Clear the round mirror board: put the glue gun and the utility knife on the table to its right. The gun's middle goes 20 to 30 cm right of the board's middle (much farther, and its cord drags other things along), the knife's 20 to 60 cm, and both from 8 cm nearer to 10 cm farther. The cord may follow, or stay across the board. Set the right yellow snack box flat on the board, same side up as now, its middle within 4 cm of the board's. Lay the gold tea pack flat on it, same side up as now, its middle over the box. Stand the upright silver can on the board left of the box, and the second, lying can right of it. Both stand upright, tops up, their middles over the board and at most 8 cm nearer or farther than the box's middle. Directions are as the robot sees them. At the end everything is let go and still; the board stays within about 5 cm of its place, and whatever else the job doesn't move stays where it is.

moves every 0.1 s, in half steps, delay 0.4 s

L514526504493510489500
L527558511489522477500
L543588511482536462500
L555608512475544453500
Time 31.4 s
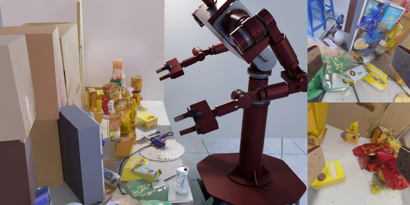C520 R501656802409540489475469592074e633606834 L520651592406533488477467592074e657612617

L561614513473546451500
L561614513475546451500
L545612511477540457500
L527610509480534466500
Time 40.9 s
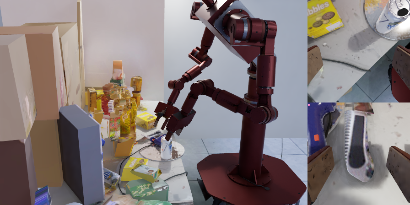C520 R501721747455577455428500570054e579637828 L517685640466590527563501577074e601634582

R479526470
R479526474498496500500
R482526480
R484524484e487508468
R489514489500500502460e501506472
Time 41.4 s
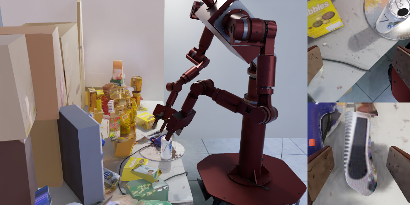C520 R498725743457577453426499567054e574639825 L517685640466590527563501577074e601634582

R497504494500502500460
R500502498500502500460
R500502498500500500460
R500500500500500500460
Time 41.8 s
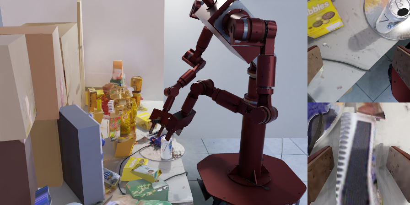C520 R494730739457576452425499566041e569640821 L517685640466590527563501577074e601634582

hold
hold
R522496523
R542490543
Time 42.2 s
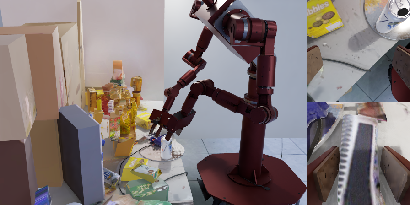C520 R494730738456576452425499566040e571640820 L517685640466590527563501577074e601634582

R552492556
R557494565
R547464566
R538436561
R521418567
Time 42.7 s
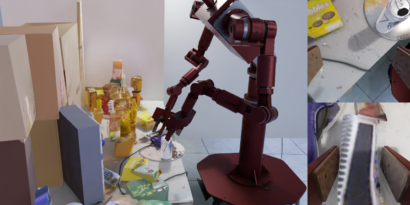C520 R501728746457576452425499566040e576638827 L517685640466590527563501577074e601634582

R502408575500502500490
R491442600500506498490
R481480621502508498490
R476496628502508500490
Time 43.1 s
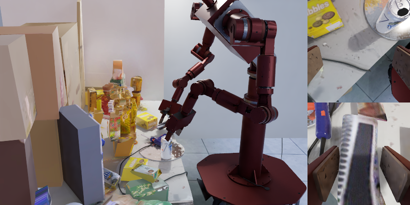C520 R509718757457576452425499566040e585632840 L517685640466590527563501577074e601634582

R474500628500508500490
R472502630500510500490
R469502631500512500490e478444554
R472506628500510500490e503466528
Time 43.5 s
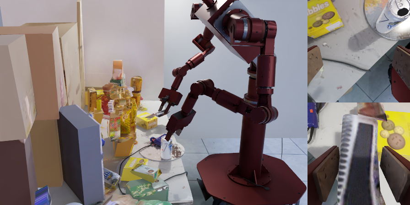C520 R506708783455577454429500570040e586619858 L517685640466590527563501577074e601634582

R472508624498512498490
R479536602498510498490
R488560575498508500490
R493572544498506500490
